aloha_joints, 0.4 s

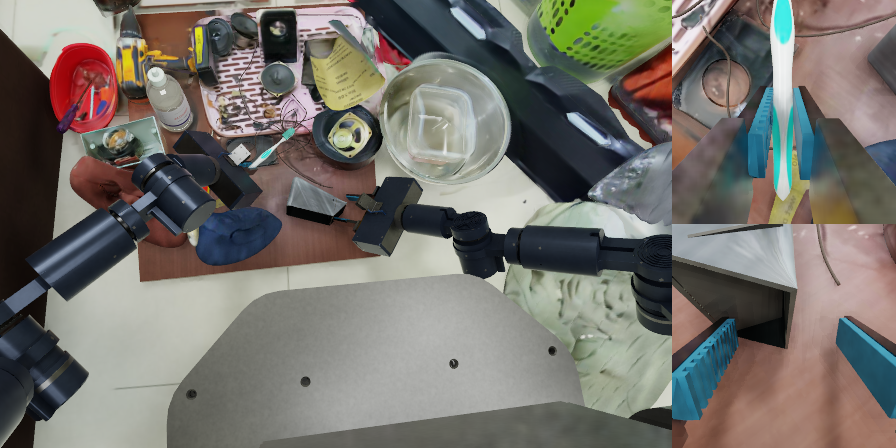R joints 136 -85 -24 52 5 -7 -111, 419 -29 27, 34 59 -74, 83 -56 -7, 56. L joints -112 -84 148 -67 -25 45 5, 514 173 66, 32 -40 -86, -79 -61 0, 11. Camera 179 112 974, 21 -12 -97, -10 -99 10
[-1.960, -1.461, 2.577, -1.163, -0.439, 0.778, 0.085, 0.12, 2.371, -1.484, -0.418, 0.914, 0.081, -0.122, -1.930, 0.61]

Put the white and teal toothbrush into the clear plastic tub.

[-2.002, -1.639, 2.593, -1.108, -0.355, 0.630, -0.021, 0.00, 2.371, -1.484, -0.418, 0.914, 0.081, -0.122, -1.930, 0.61]
